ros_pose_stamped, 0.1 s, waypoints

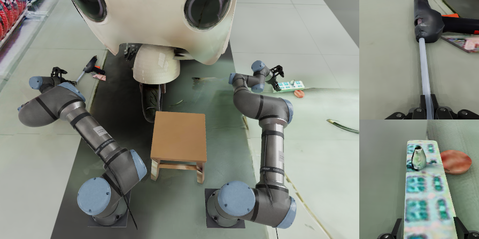R 838 -758 25, 8 -73 -67, -99 -11 0, 67. L 835 702 21, 67 -21 -71, -30 -95 1, 10. Camera -155 -35 1100, 54 -1 -84, 1 -100 2
right_pose: {position: {x: 0.8376, y: -0.7580, z: 0.0252}, orientation: {x: 0.681, y: -0.612, z: 0.299, w: 0.270}}
right_gripper: {position: 0.0672}
left_pose: {position: {x: 0.8348, y: 0.7019, z: 0.0212}, orientation: {x: 0.915, y: -0.139, z: 0.375, w: 0.060}}
left_gripper: {position: 0.0101}

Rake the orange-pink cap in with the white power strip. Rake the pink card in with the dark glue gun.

right_pose: {position: {x: 0.7977, y: -0.7748, z: 0.0281}, orientation: {x: 0.631, y: -0.662, z: 0.278, w: 0.294}}
right_gripper: {position: 0.0271}
left_pose: {position: {x: 0.8110, y: 0.7139, z: 0.0243}, orientation: {x: 0.903, y: -0.193, z: 0.375, w: 0.082}}
left_gripper: {position: 0.0000}
